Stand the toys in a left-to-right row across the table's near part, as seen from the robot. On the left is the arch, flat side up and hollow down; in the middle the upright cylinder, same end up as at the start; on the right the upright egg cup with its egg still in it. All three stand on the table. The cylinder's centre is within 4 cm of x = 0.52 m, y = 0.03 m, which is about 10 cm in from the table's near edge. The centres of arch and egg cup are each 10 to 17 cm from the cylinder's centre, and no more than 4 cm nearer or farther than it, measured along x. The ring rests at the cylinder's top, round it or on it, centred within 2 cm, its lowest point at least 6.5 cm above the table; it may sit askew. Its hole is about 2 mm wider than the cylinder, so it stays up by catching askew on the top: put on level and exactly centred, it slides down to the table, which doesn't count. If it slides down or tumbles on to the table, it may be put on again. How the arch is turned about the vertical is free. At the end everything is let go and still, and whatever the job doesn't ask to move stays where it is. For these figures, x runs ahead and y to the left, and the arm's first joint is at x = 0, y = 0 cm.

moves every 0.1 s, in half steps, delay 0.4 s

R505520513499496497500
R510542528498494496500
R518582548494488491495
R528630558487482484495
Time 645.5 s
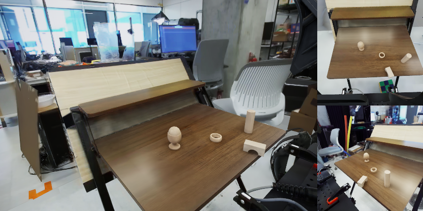C521 R564519337457566562582500557074

R533666561479476478500
R533672559477472480500
R530664559481470482494
R529660556482470483494
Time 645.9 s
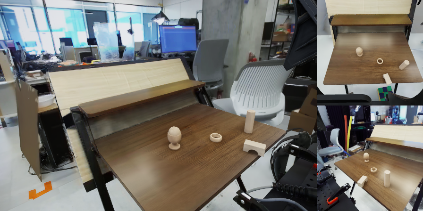C521 R564520344455561565581498558068

R530660552481470482494
R533660551481470482500
R530646552486472485495
R524624560492474487500
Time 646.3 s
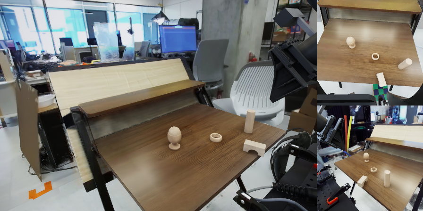C521 R569541358454569557575495566062

R513590548497480493500
R506572533499486494500
R505548513497492498500
R507532504
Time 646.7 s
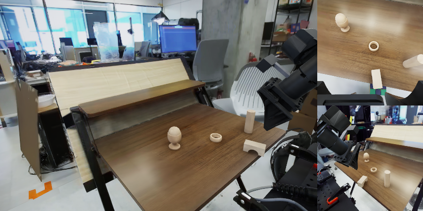C521 R574565368455577544566495575057

R507524500
R507522500
R508524498
R508524498
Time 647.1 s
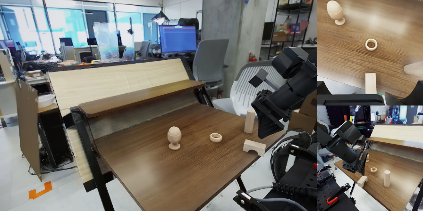C521 R574574373454578542561493579057

R508520496
R507512497
R501506498
R501504498
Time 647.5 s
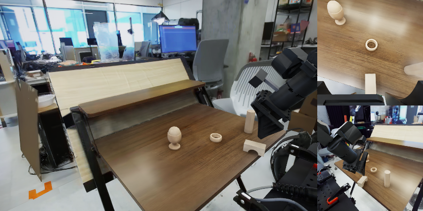C521 R574574374454578541560493580057

R499504497
hold
hold
hold
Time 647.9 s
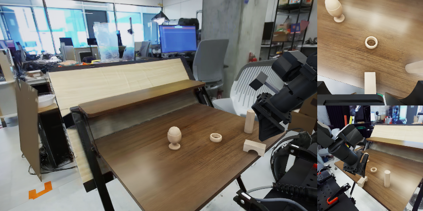C521 R575576374454579540560495580057

R493514503501500503500
R487528508500498507500
R482550505496496509500
R480562501493496510500
R485558497493498507500
R490548493493498507500
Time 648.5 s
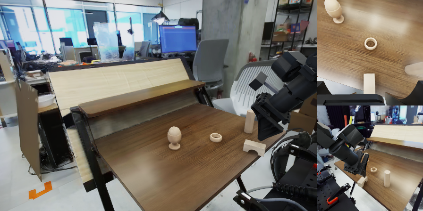C521 R574577375453578542560494580057

R493532493494500505500
R496522492493500503500
R500514490
R500508493
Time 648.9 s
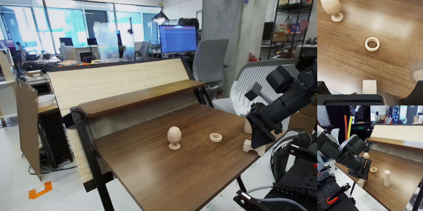C521 R572586377449576540558496581057

R501504496
R501504496
R501504496
R501502496
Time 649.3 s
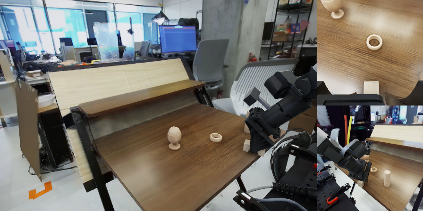C521 R571589377447576538557498582057

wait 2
R501502498499502502461
R501500498500502500461
R501502498500502500477
R501502498500500500492
R501502498500500500493
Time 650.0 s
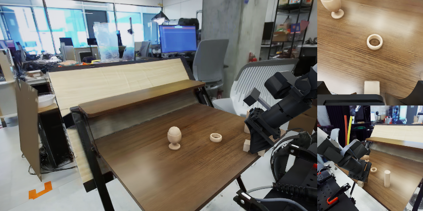C521 R571589376447576538558499582049

R501502498500500500493
R506476495502500501490
R512452489503500502490
R485424473505500506490
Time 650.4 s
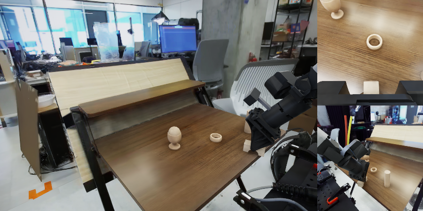C521 R571589376447576538558500581026

R452396460509500508490
R402404460510500507490
R365430454508500503490
R350464446501502498490
R358476452499508497490
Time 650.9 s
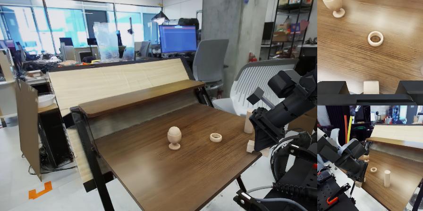C521 R572586373447576537559502581026

R363474467502512497490
R362476476502514497490
R362486472502514494490
R364492465499514494490
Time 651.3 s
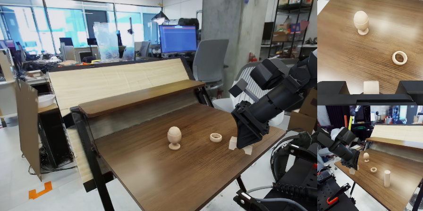C521 R551579364444575535555502583026

R364498465501514496490
R363502467502514497490
R400530480506512499490
R435558489506512502490
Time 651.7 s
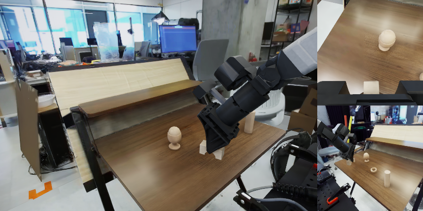C521 R527577357446576535556502583026

R473564496504510501490
R495558504504508498490
R500530500504506498490
R502516497
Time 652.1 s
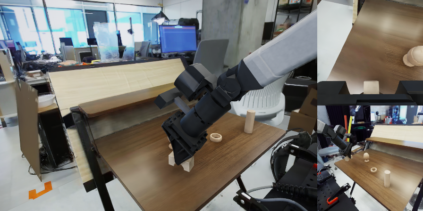C521 R506580350447577536558502582026

R504512493
R504510493
R504510493
R504512491
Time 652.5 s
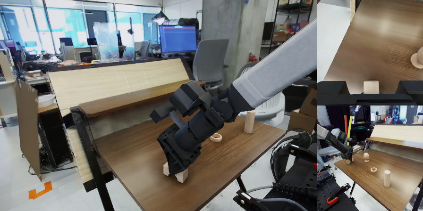C521 R504588351447575539560501580026

R503510492
R503508495
R499504497
R498500496
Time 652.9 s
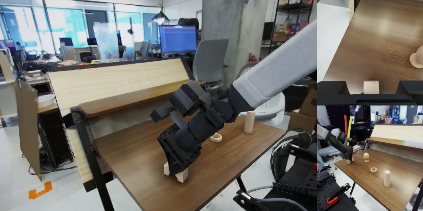C521 R504588351448575540561501579026

R498500496
R498500496
hold
hold
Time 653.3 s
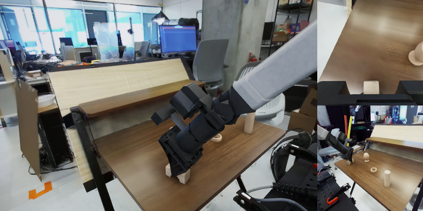C521 R505589351449576540562500578026

hold
R498500499500498500514
R499502497
R499502497500498500524
R500502500500498500510
R499500502500498500506
hold
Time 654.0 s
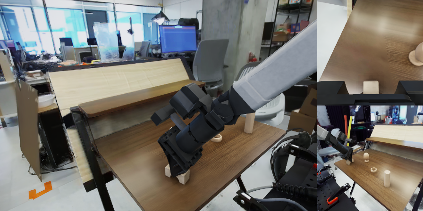C521 R505589351449576541562499579035

hold
hold
hold
R499468504
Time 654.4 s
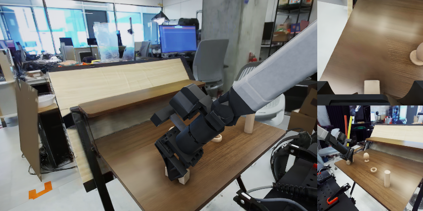C521 R505590351449576540562499579051

R499436504503500502500
R496380519506502509500
R486322541515504517500
R485308596521512526511
R494318648527522531511
R522378677524528526513
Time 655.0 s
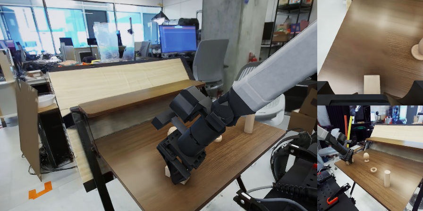C521 R508591349453580537562499579051

R546436674516530516506
R532488628509522508506
R516532579503514502500
R505532535
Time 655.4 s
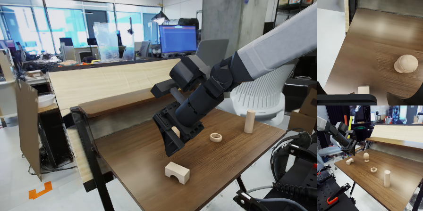C521 R506572361449573545566499575065

R498504518
R492474516504502505500
R489464517505500506500
R490464515505500506500
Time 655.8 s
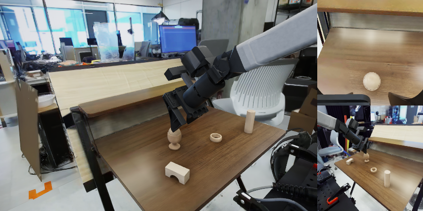C521 R512572381452569554575499566071

R494474513504500505500
R497480508
R498484506
R499488504
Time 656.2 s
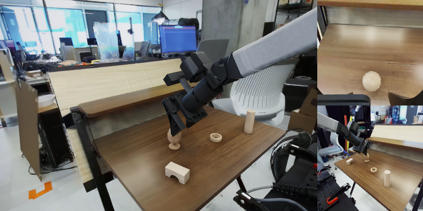C521 R512573381453569554575499566071

R502490504
R501492503
R501492503
R501494503
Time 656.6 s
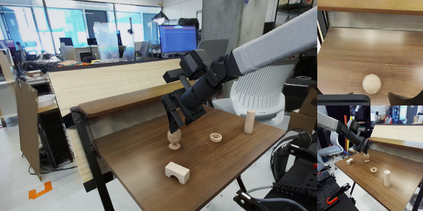C521 R511572382452568555575499566071

R501494503
R502494501
R502494501
R502496501
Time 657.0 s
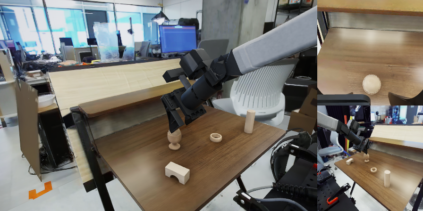C521 R511571382452568555575499566071

R502496501
R502496501
R502496501
R502496501
R500496500
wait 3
R492510512505500503500
R484524520508502506500
R480550525508500506500
R484584520505500503500
R492610512
R503624499491500492500
R506608495490500490500
